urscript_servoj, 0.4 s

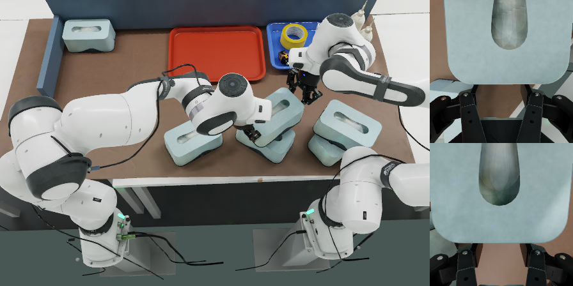R joints -103 53 122 -145 -34 108 -79, 358 -293 161, -10 15 -98, 82 58 0, 50. L joints -19 -7 -52 -128 -3 138 -11, 234 -108 161, 12 -19 -97, -81 -58 1, 56. Camera -292 11 1175, 43 -1 -90, -2 -100 0
servoj([-1.7955, 0.9267, 2.1365, -2.5381, -0.5993, 1.8848, -1.3753]) # right
rq_move(109) # right
servoj([-0.3376, -0.1260, -0.9002, -2.2384, -0.0490, 2.4113, -0.1854]) # left
rq_move(93) # left

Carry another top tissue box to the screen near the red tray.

servoj([-1.7778, 0.9602, 2.1725, -2.5398, -0.5295, 1.8650, -1.3531]) # right
servoj([-0.3492, -0.1550, -0.8779, -2.1942, -0.1029, 2.4379, -0.1177]) # left
rq_move(92) # left
